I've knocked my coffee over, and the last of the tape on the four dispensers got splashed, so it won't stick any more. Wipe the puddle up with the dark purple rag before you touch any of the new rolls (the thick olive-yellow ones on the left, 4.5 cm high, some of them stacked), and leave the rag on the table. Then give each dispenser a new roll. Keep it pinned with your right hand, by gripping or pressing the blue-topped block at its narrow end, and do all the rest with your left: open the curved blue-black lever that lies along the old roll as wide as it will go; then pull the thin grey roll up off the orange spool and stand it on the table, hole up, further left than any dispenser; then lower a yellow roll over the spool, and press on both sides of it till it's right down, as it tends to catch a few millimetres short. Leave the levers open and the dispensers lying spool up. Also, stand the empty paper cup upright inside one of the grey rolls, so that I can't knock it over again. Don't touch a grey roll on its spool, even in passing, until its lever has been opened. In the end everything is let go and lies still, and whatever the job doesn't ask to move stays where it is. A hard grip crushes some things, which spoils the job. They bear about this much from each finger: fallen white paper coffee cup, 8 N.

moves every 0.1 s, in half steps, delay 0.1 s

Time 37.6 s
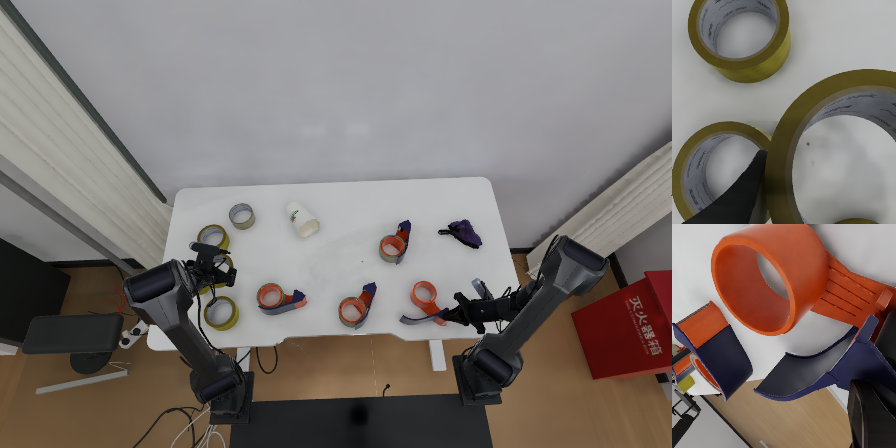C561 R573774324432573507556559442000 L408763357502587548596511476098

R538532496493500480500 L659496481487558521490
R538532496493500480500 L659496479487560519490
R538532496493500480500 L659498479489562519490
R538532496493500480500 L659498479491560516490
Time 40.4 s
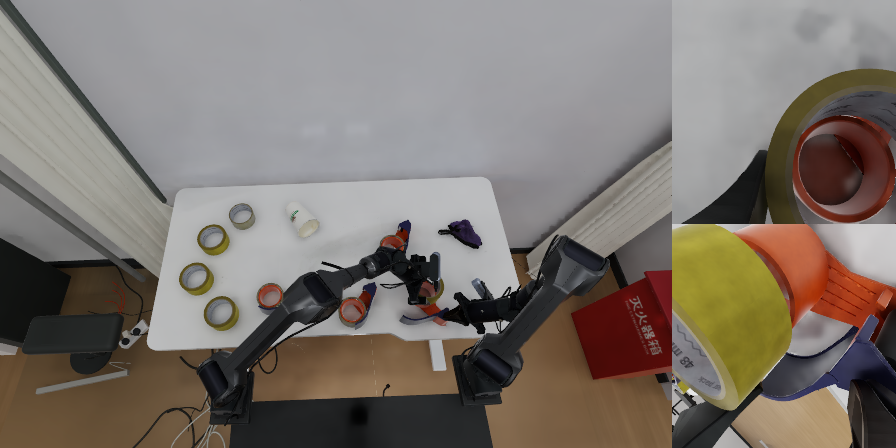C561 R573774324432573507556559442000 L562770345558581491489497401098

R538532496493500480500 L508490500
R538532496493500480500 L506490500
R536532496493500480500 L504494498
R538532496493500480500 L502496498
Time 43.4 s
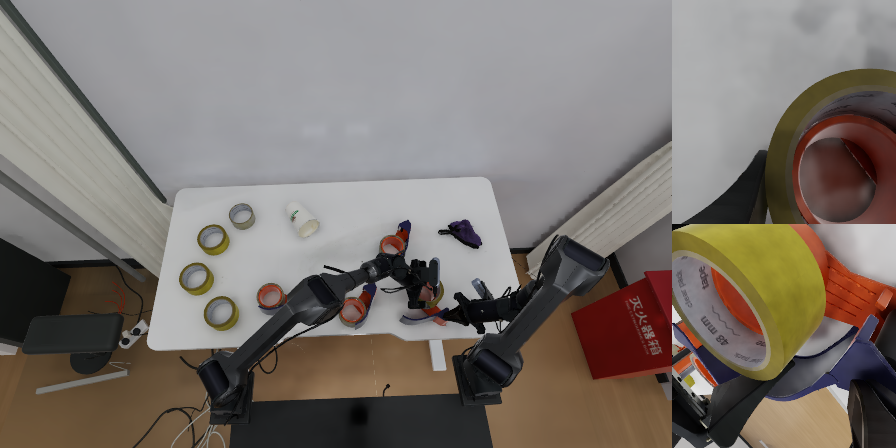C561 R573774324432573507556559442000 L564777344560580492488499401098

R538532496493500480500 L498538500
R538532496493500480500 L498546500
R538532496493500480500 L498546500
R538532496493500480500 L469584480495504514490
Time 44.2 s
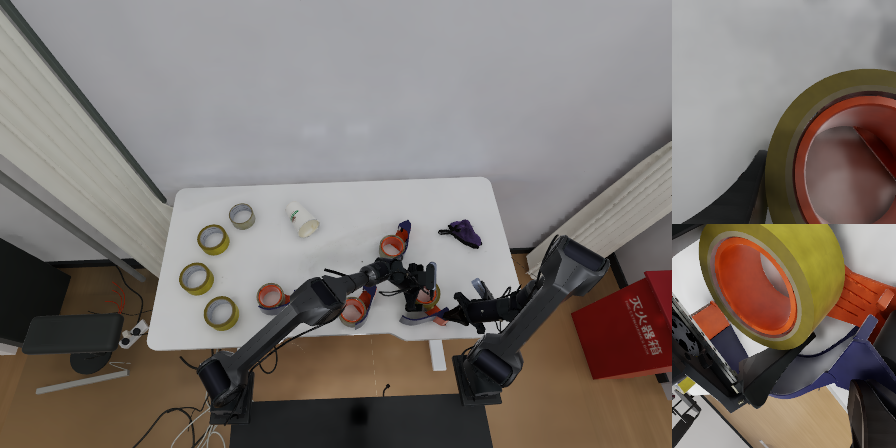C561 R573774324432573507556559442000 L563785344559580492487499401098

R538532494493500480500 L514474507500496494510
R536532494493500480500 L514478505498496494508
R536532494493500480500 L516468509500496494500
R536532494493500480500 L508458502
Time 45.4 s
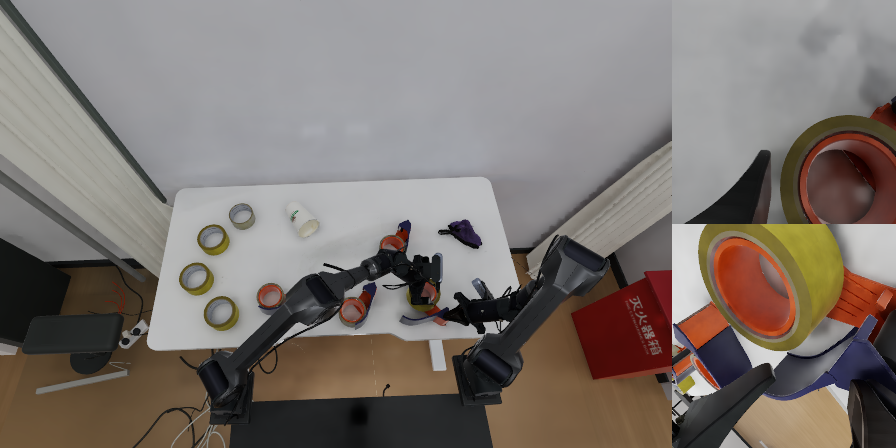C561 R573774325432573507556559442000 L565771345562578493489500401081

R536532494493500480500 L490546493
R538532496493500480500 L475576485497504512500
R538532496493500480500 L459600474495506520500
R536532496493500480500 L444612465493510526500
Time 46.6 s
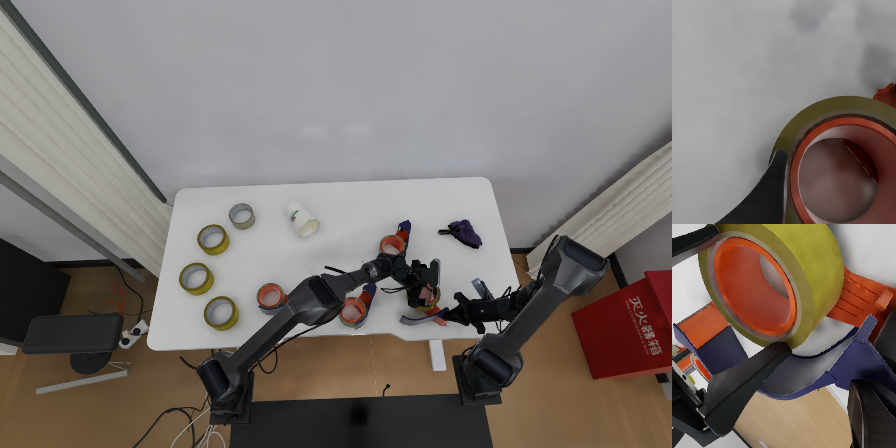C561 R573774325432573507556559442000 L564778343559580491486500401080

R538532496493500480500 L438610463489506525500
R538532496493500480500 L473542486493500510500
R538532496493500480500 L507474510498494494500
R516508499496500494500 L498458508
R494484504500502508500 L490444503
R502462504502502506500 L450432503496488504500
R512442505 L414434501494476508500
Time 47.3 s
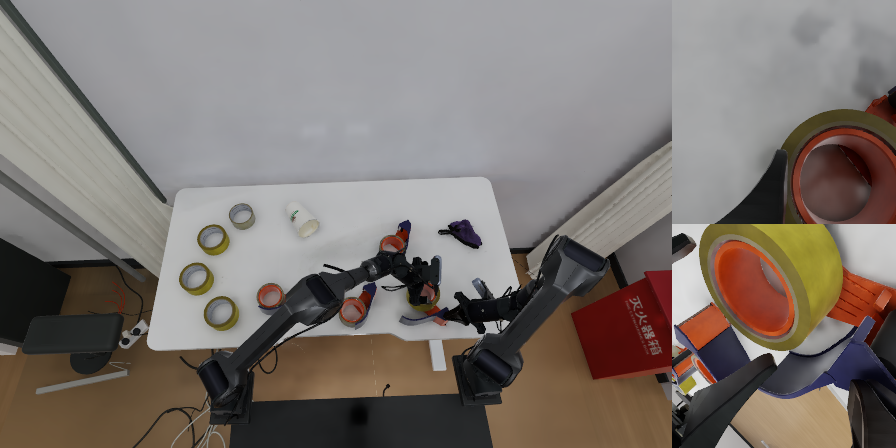C561 R573773325431572508555559441000 L563769344560579492488500401080

R511436525502496494517 L374452501491462512500
R502440544501492486517 L355466506491454514500
R492456576501488478535 L343474505489450513500
R489470600504484472525 L342476503489448513500
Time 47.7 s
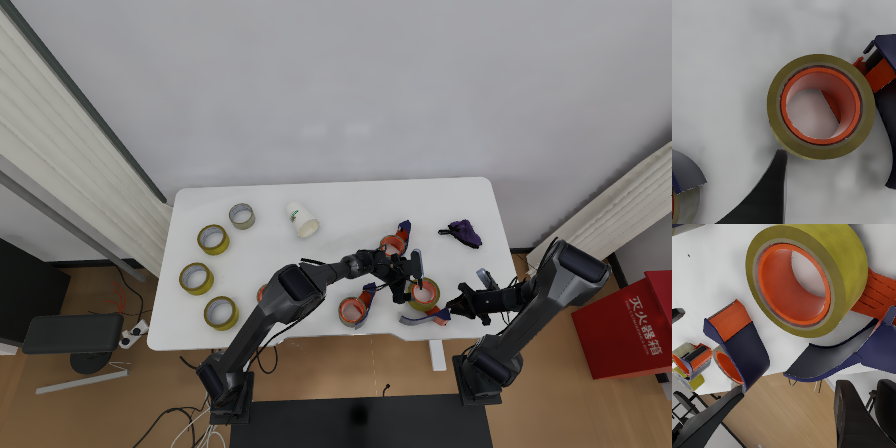C561 R573763331435576507561557444028 L542760343556583501509495401080

R488480614506484468536 L340476501489446513500
R486484617508484464525 L340474499489446513500
R487492627510484457513 L340476497487446515500
R484496639513482451500 L338478497487448515500
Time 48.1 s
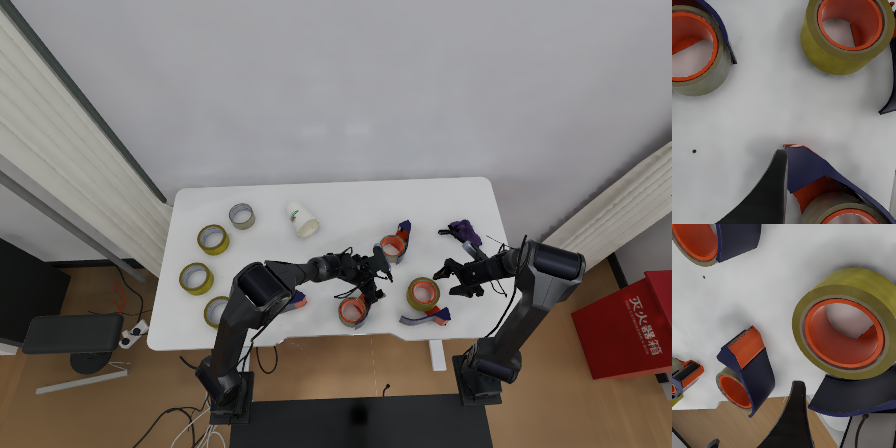C561 R569760349448585503575547454064 L517754343549587512539491408080

R478498651515480445500 L336478495489450515500
R471504657515478443500 L334480493489450515500
R462508654515480445500 L336480493489450515500
R452510654515482449500 L336480491489450517500
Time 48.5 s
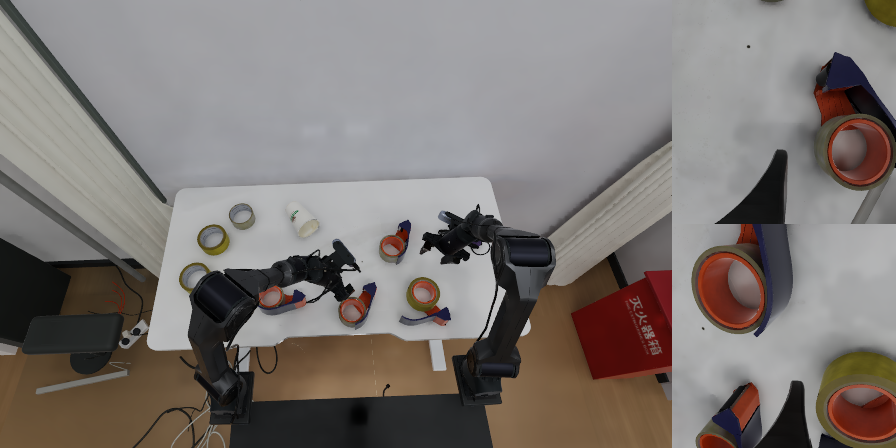C561 R563760372475597503592525470065 L492748343538590520564490424080

R444508641514484455500 L336480487487450517500
R441506629512484459500 L335482483485450517500
R453504600510488468500 L335482481485450517500
R464504578507492474500 L335482479485452517500
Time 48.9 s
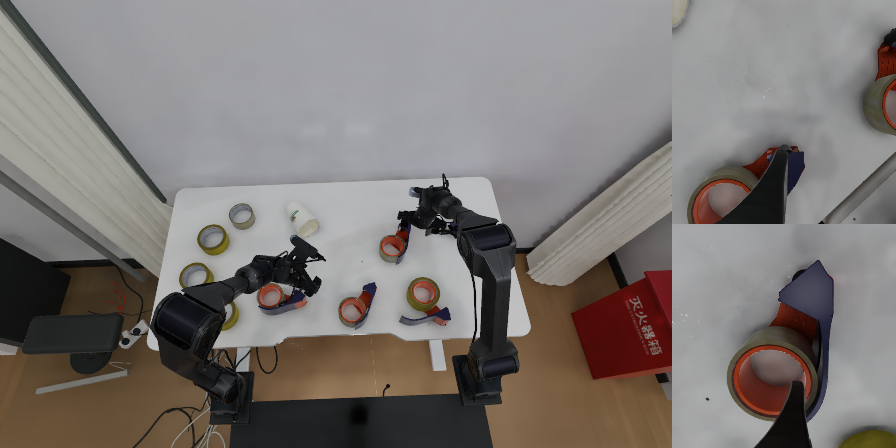C561 R553762393497600507598505481065 L466742343525593525584492446080

R481502547505496484500 L335482477483452517500
R494502530504500492500 L337484475483452515500
R503500518 L345484474483454515500
R503498516 L353486474483456515500
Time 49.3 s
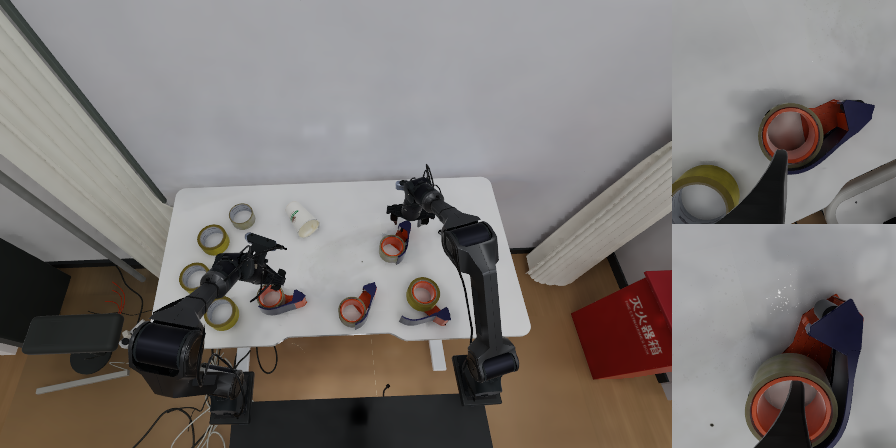C561 R550763397502600507599499484065 L441737343512596525596496472080

R503498514 L383490476485464511500
R503498516 L409490483487472509500
R501498514 L447496487492484506500
R501498510 L473500488494494504500
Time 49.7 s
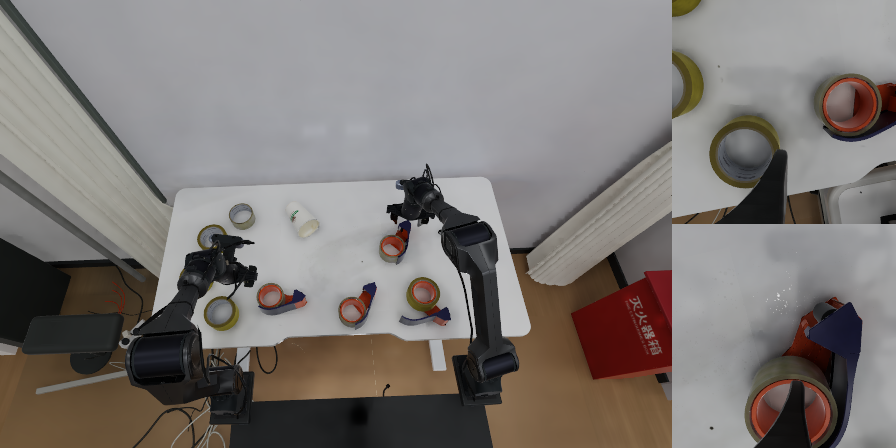C561 R550763398503600508599498484065 L425734341503598521599499489080

R502500506 L487504489
L491504489
L493504490
L492504492
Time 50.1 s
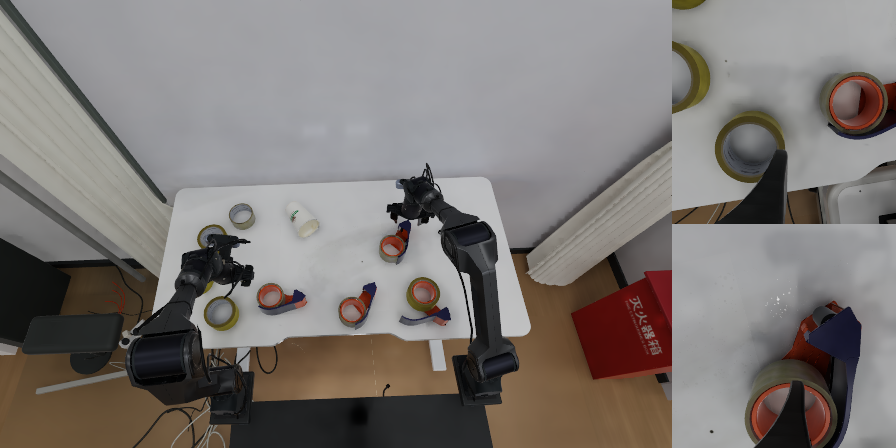C561 R550763398503600508599498484065 L424734340503598521599499490080

L494504492
L496504494
L498504496
L500502496
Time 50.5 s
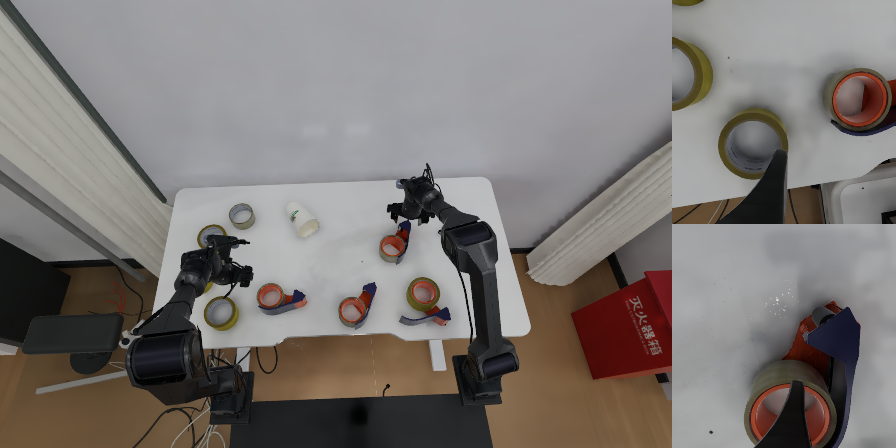C561 R550763398503600508599498484065 L424735340502598520599500490080

L500502496
L500502496
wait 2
R500516506
R499534512
R499554518
R499564518
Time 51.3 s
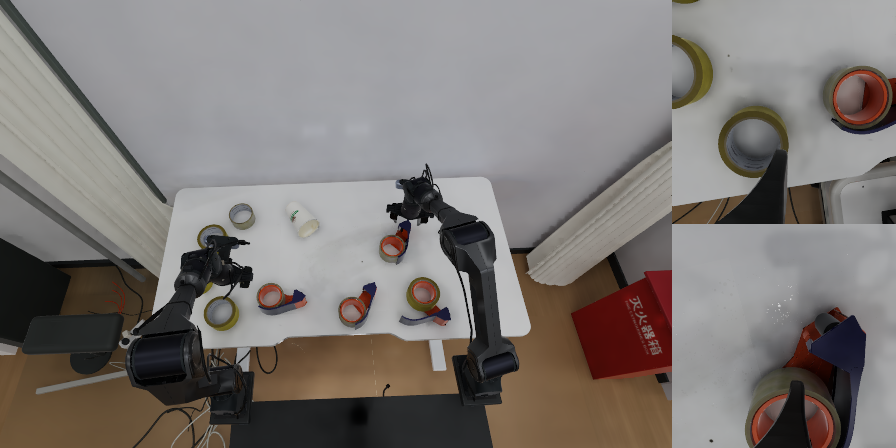C561 R550767400503600509599499483065 L424735339502598519599500490080

R499564514
R499560512
R501552510
R502548508
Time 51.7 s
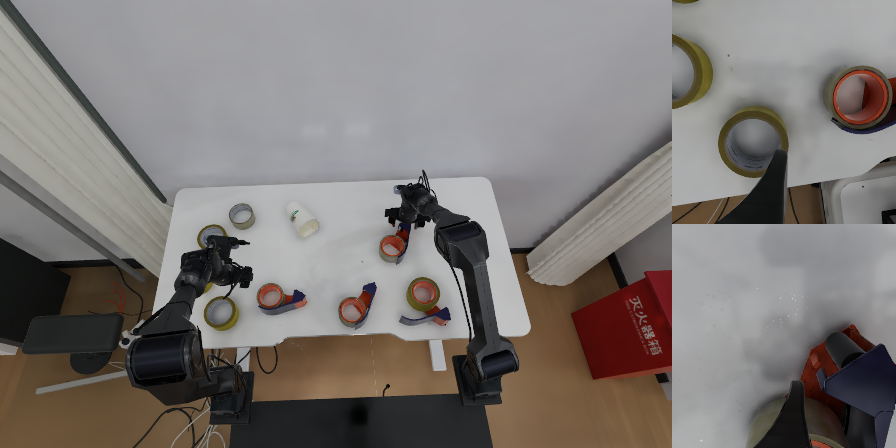C561 R550778402503600508599498483065 L424735339502598519599500490080

R502528504500500500491
R500512502500500500491
R500502502500500500486
R500498502500500500490
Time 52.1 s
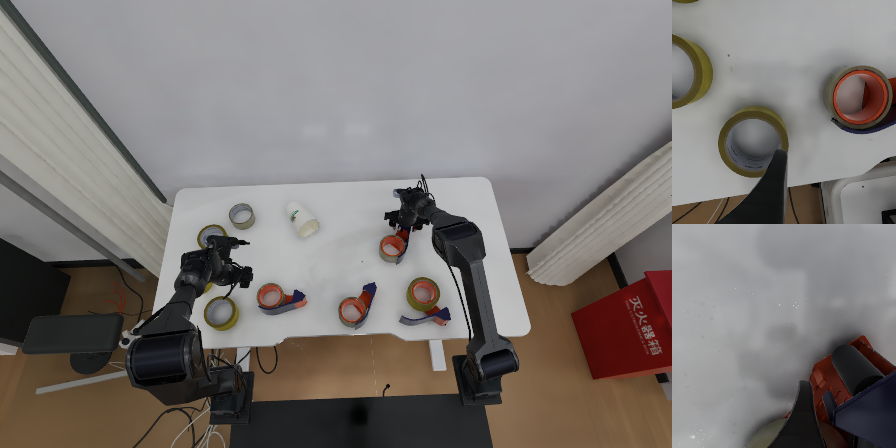C561 R550782403503600508599498483052 L424735339502598519599500490080

R500498500500500500476
R500500498500500500481
R500500498500500500486
R500500498500500500486
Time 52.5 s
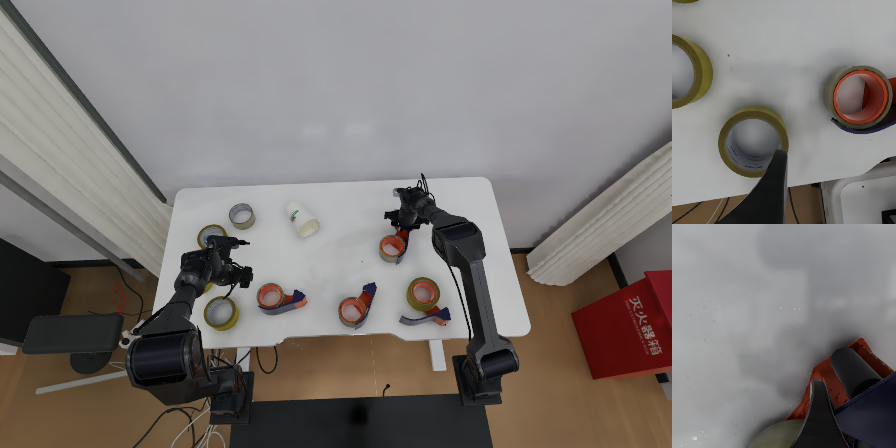C561 R550782403503600508599499483043 L424735339502598519599500490080

R500490498500506500486
R502478496500510500490
R509480490500528500490
R515482487500544500490
R517484483500562500490
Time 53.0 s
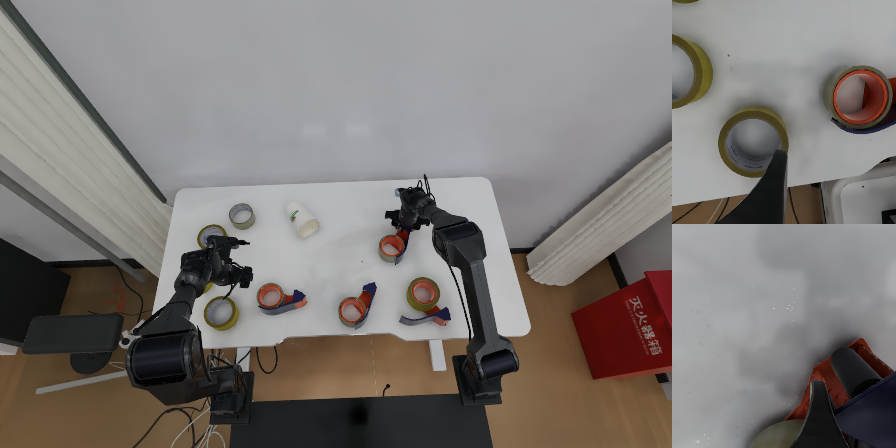C561 R552781402504600508596498471043 L424735339502598519599500490080

R519486479500574500490
R519486475500578500490
R515486475502578500490
R511486479502564500490
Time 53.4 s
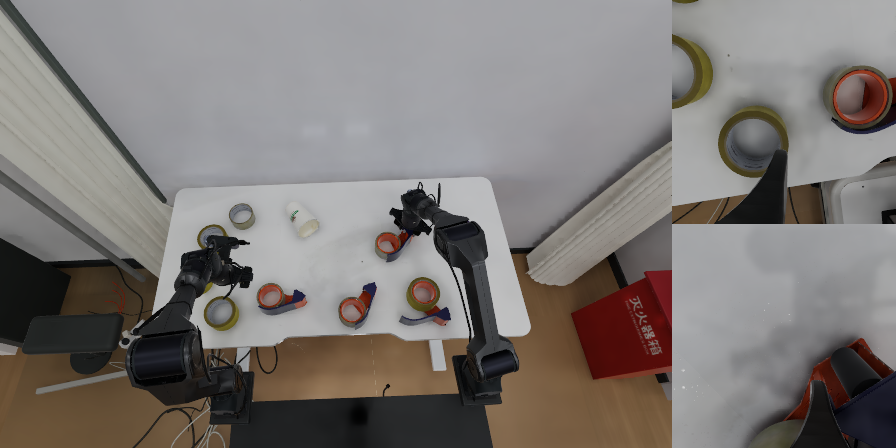C561 R555781398508600505576497435043 L424735339502598519599500490079

R507488482502554500490
R503498488502532500490
R498508494500518500490
R498506498500506500490
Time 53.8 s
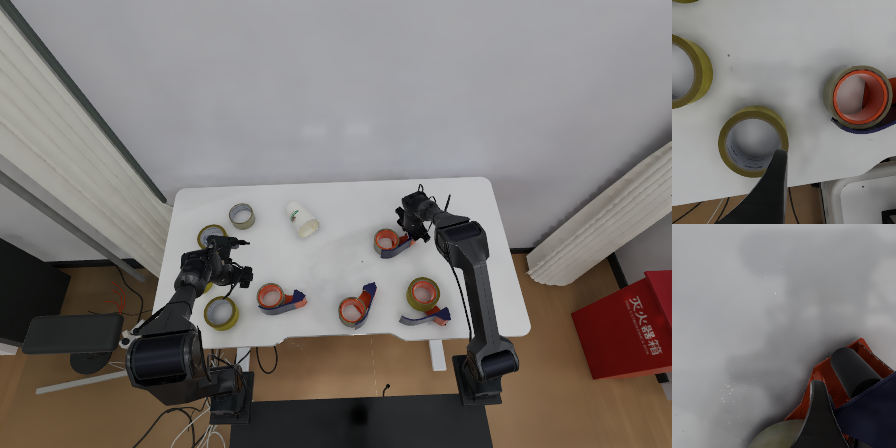C561 R556781396510599504559497419043 L424735339502598519599500490079

R498504498
R498504498
R496504498
R496502498
R496502498
R498504498
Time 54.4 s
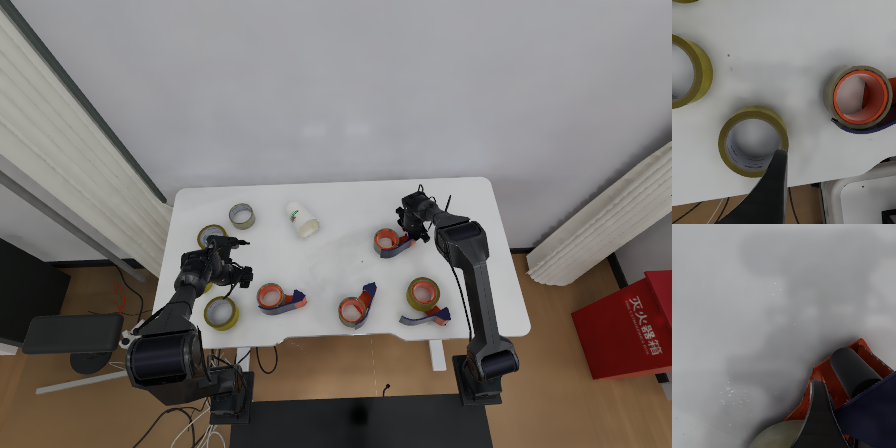C561 R556781396510599504558497419043 L424735339502598519599500490079

R500502500500500500519 L526508509500510500495
R500502500500500500519 L551514519500522498495
R500474498500500500513 L592526535502536496488
R498446498 L621534553504546494490
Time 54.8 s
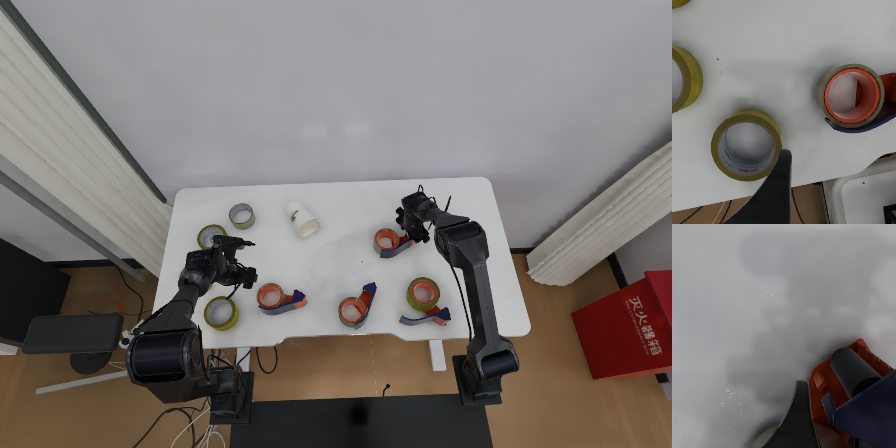C561 R556781396510599504558497418061 L430737340505598517598499480071

R504418494507488512488 L643536566508552492486
R511402489513476525488 L652538570511550489490
R513418485518466535481 L658538571513546489486
R516440493524464541486 L660538571515542487490
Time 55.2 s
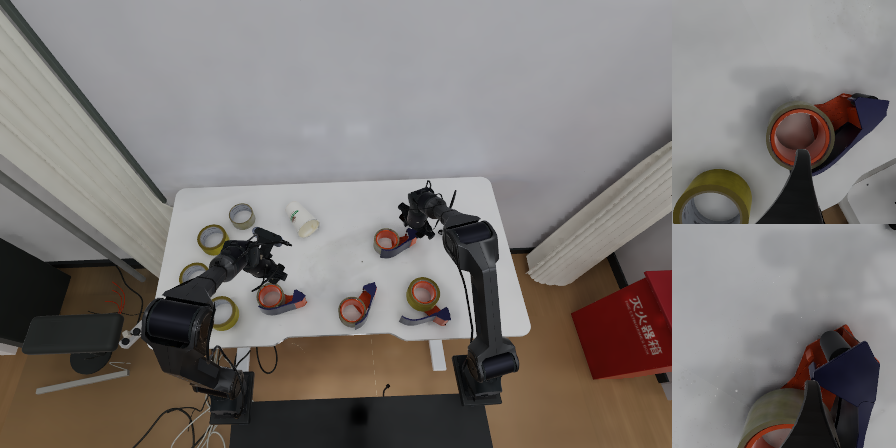C561 R557768394500600510565507425043 L453744349514598517588496452053

R514456495526466541482 L660538569517538487486
R512462495524466539488 L662538569519536485490
R510462497524468537484 L663538567519532483486
R510460497526468537489 L663538567521528481490
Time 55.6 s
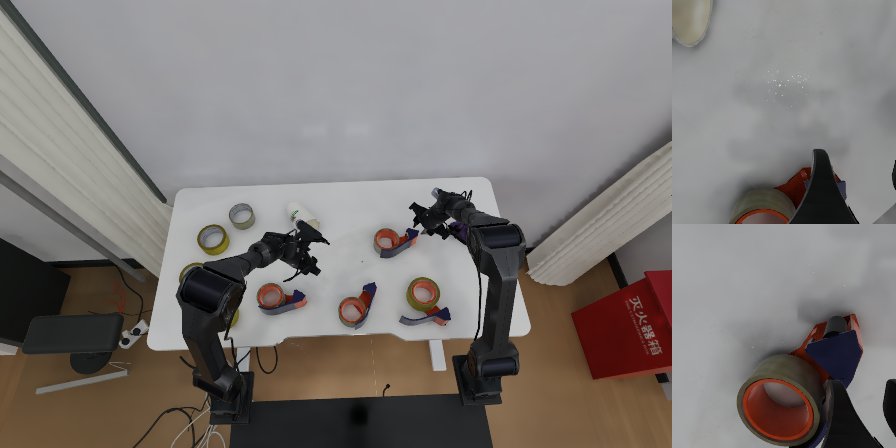C561 R560763393474595518573531440020 L478752359524595519575495434035

R510462497528466540480 L663536567523526479486
R510462495528464542485 L663536567523524479490
R498492498520472531500 L665536565525520477486
R484522501513482521500 L663536565525518475490
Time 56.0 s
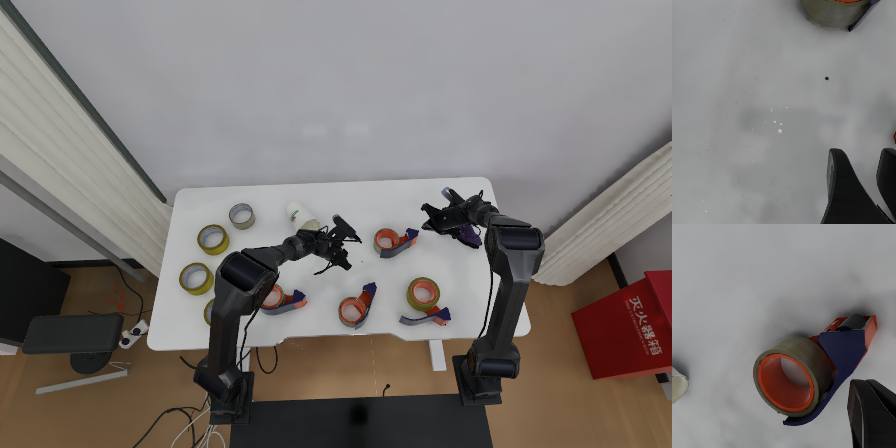C561 R563759393453585525574553458000 L504759369537590525564495423017

R482528499503492512500 L657534563527516475489
R484518497500496508500 L651530560527514473494
R488500497502498506500 L624522549523510477492
R490494499 L598516539519508481495
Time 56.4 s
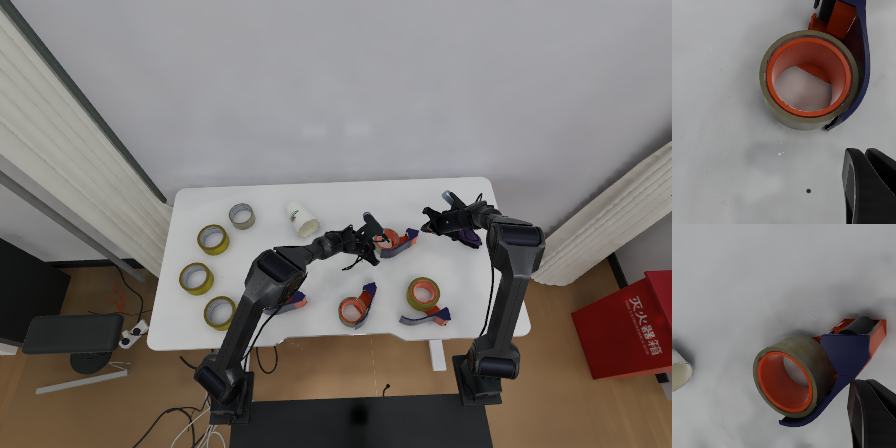C561 R562763393450583525573556460000 L527767378550580531555498417000

R490494499 L559506525513502489500
R490494499 L531498516508500492500
R492496498 L516492509504498496500
R494496498 L512492509
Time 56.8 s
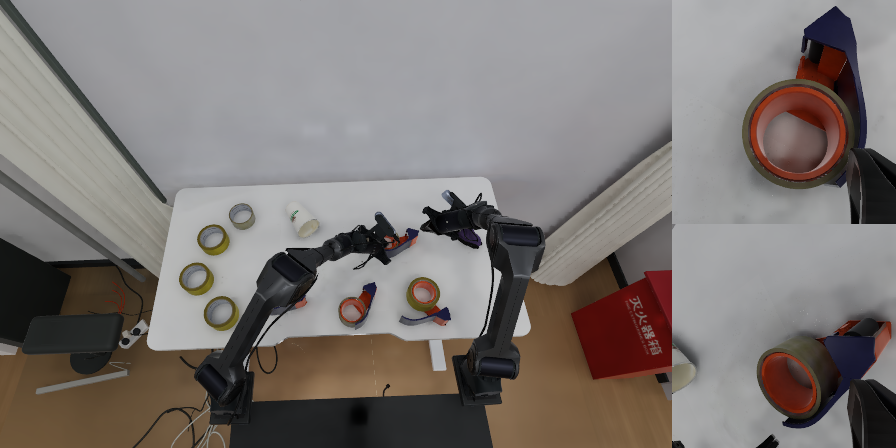C561 R561763393449582526572557461000 L533768380554577533554499416000

R494498496 L512492509
R496498498 L510494507
L508496504
L506498502
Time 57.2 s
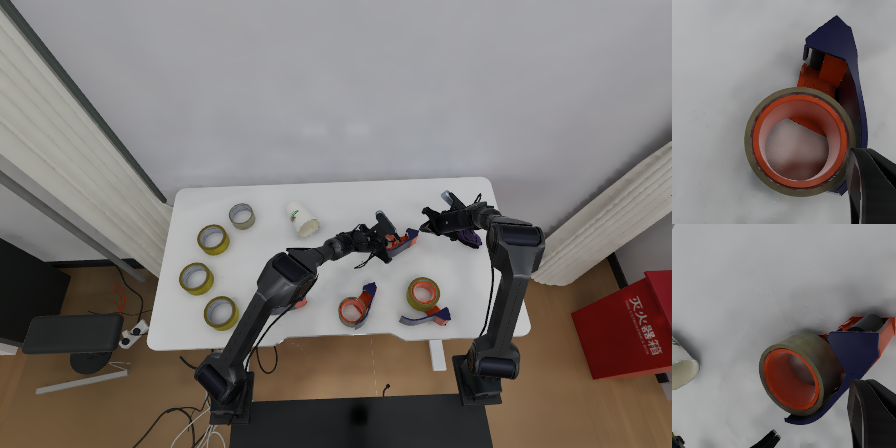C561 R561763393448582525572558461000 L534768381555576534554499416000

hold
hold
hold
hold
